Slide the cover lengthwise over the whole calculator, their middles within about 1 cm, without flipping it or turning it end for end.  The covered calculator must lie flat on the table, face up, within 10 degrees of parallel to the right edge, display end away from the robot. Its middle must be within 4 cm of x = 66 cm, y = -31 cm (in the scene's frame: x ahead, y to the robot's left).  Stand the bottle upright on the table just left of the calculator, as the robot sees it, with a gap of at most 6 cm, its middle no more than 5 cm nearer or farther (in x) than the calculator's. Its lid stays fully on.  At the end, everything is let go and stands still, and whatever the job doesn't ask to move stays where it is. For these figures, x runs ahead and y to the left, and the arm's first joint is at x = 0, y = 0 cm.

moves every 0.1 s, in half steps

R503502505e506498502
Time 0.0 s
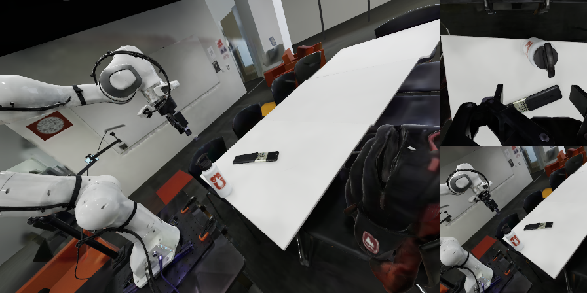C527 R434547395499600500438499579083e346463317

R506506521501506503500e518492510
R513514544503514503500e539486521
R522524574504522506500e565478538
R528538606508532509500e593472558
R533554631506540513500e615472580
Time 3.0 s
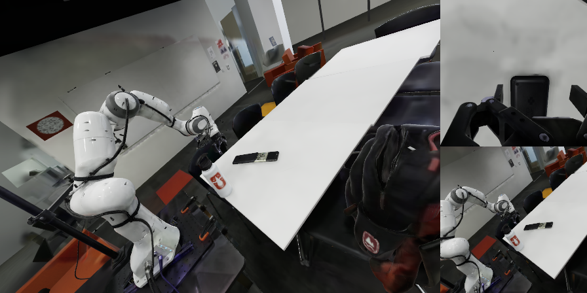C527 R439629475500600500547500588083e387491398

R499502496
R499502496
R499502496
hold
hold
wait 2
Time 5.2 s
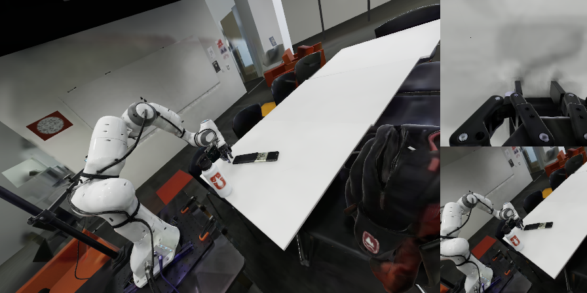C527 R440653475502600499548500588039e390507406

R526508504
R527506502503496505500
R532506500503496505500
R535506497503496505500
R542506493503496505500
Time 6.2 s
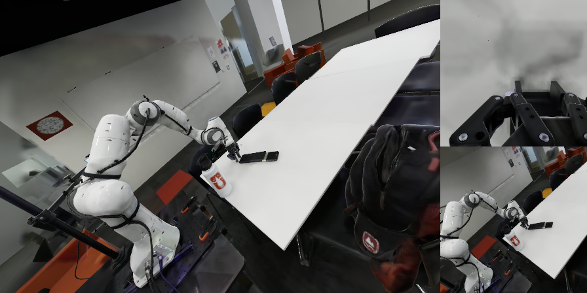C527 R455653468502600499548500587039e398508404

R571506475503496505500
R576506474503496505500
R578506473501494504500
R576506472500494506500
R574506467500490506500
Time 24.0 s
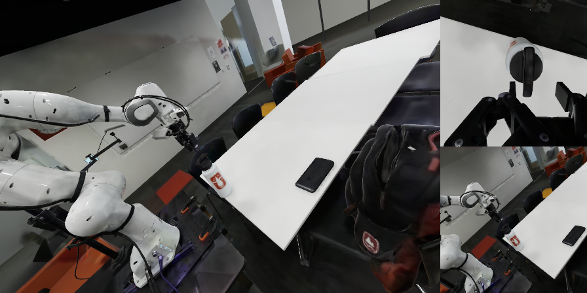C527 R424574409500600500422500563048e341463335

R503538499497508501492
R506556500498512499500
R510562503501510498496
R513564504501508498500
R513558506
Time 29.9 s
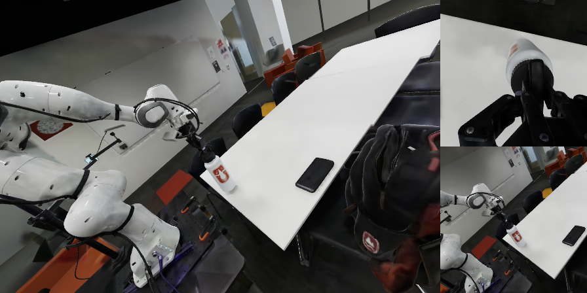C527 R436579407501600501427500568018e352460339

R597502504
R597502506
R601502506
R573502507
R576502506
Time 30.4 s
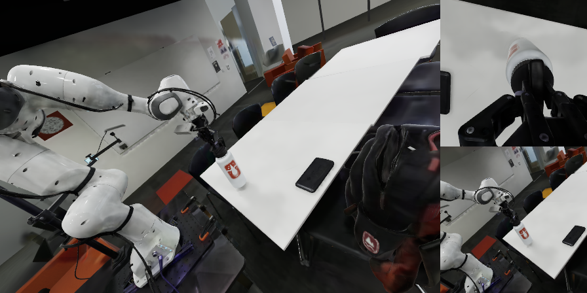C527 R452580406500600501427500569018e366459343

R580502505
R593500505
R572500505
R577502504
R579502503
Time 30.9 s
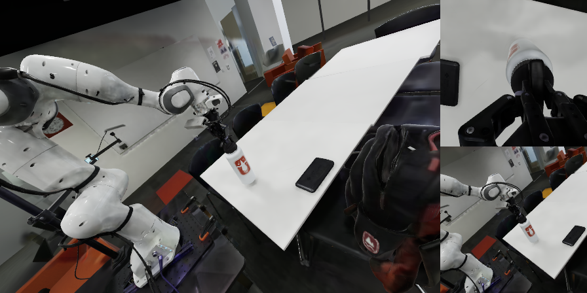C527 R466580406501600501427500569018e377460345

R590500502
R567500501
R571500500496498505490
R574502499494498506490
R585500498494498504490
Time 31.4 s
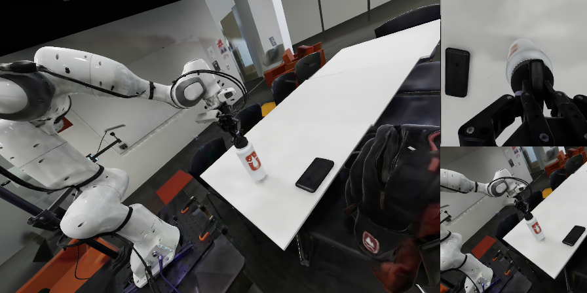C527 R480579406502600501427500568018e388462347

R566500498496498505490
R570502500496498505490
R574502499496498505490
R587500499496500505490
R566500498496500505490
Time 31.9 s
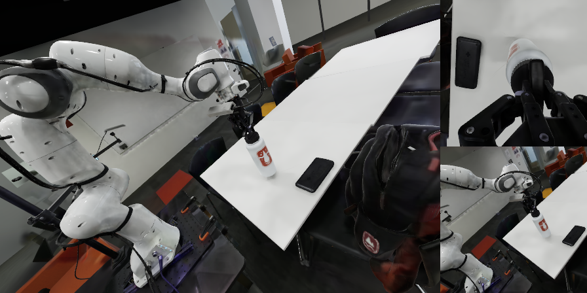C527 R495579405502600501427500568018e399466348

R570502498496500505490
R574504499496498507490
R587502499496498507490
R567504501496498505490
R571508500496500505490
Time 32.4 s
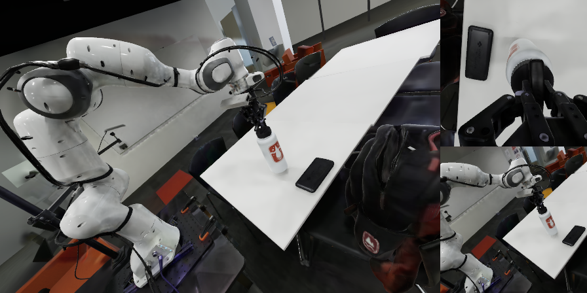C527 R509579405502600501427500568018e409472349

R570510500496500505490
R567508501496498505490
R557520500496498505490
R542530501496498505490
R528538503496500505490
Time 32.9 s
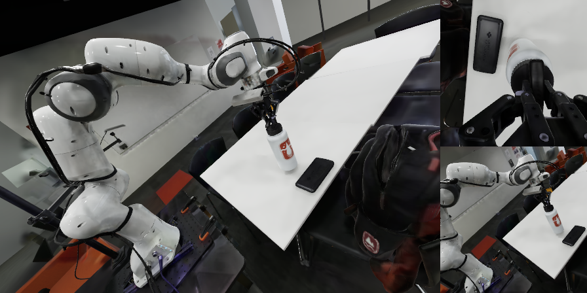C527 R520581404502600502427500568018e417478351

R516534503496500505490
R508530502496500505490
R504524501
R499522502
R497520501
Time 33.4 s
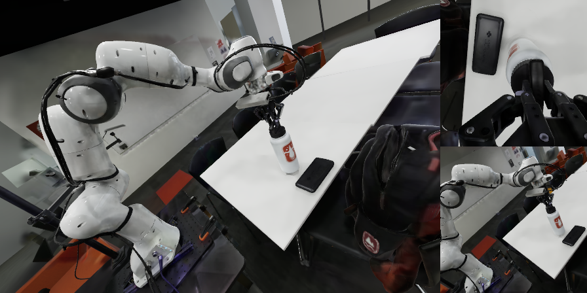C527 R522586404500600501427499568018e420481351

R497522501
R497522501
R499520502
R499516504
R499510504
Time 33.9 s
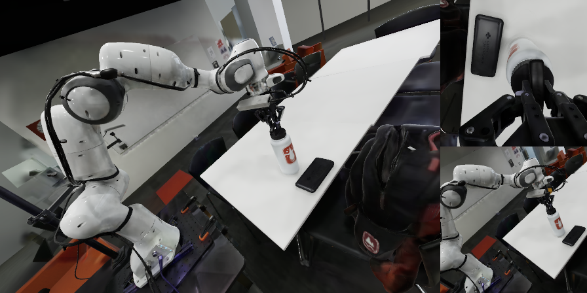C527 R522588404499600501427499568018e421482352

R499508504
R499506504
R499506504
R499506504
R499504502
hold
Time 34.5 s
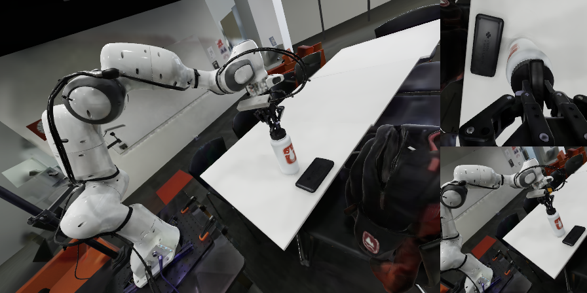C527 R522588405500600500426500568018e421482352

hold
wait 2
R498504499
R498504499
R498504499
R498504499
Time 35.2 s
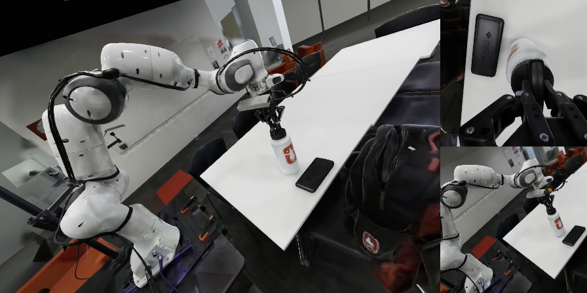C527 R522588405500600500427500568018e421482352

R498504499
R498504499499500502540
R498504499499500502540
R498502499499498502540
R496504499499498502540
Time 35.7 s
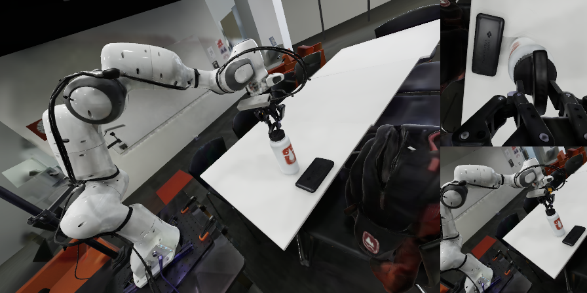C527 R522588405500600500427500568038e421482352

R494498498499498502540
R494490498499498502540
R496466499500500500532
R496442499500500500524
R494412498500498500515
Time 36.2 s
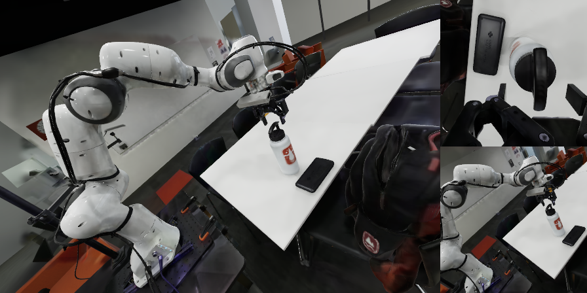C527 R523584405500600499427500568080e421482352

R490390499500498500507
R487388500
R485396499
R483424501
R483448501
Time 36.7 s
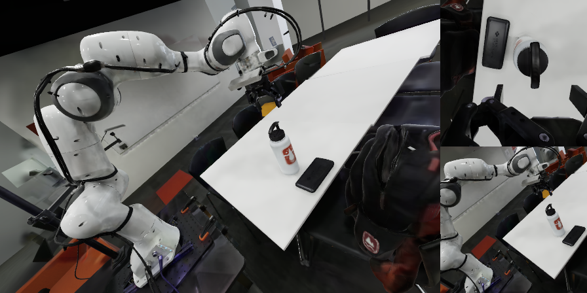C527 R524566404501600498427503569083e417479352

R484474503505498504500
R484488503505498504500
R486496504505498504500
R486496504505498504500
R486496504505498504500
R486496504505498504500
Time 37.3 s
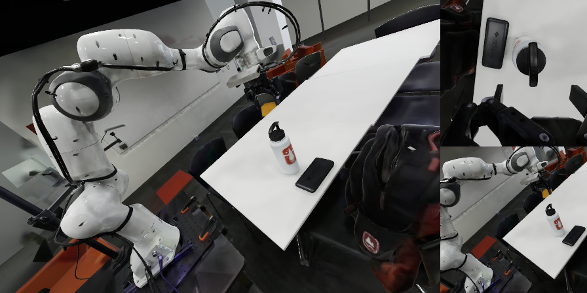C527 R523564404500600498428502569083e417478352

R489496503505498504500
R490496499
R493496496
R496498494
R496500494
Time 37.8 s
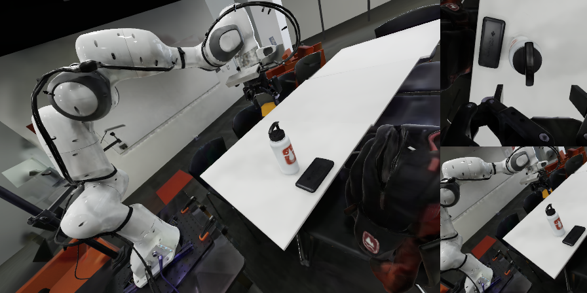C527 R522564405499600500427499568083e416478352

R495502496
R495504496
R496502499
hold
hold
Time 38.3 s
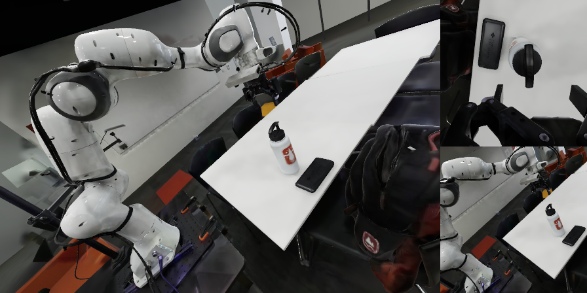C527 R521564404499600500427499568083e416477351

hold
hold
hold
hold
hold
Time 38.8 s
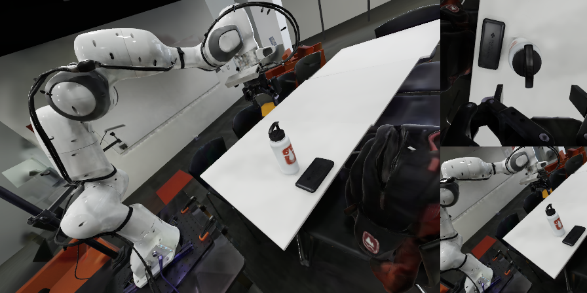C527 R521564404499600500427499568083e416477351

hold
hold
hold
hold
hold
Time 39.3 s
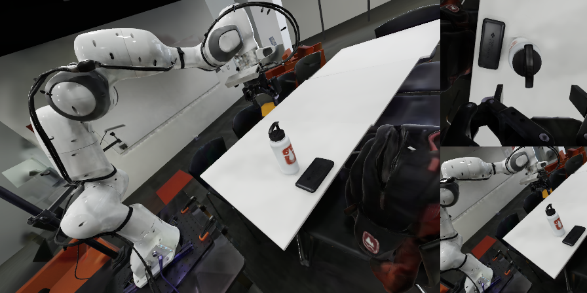C527 R521564404499600500427499568083e416477351

hold
hold
hold
hold
hold
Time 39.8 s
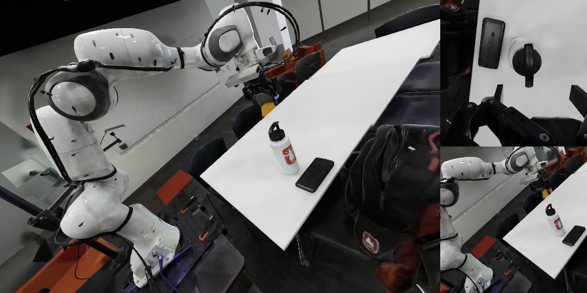C527 R522564405499600500427499568083e416477351

done
